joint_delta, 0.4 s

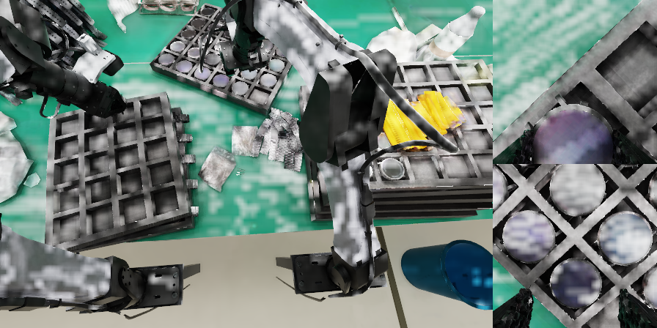R joints 22 138 133 -64 2 5, 517 -32 100, 34 11 -93, 27 -96 -1, 57. L joints 13 102 81 -49 16 42, 407 276 117, 38 -19 -90, -53 -84 -5, 48. Camera 51 -2 547, 38 -6 -92, -7 -100 3

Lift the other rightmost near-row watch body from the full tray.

R500514508492501500499 L497516500501500500497
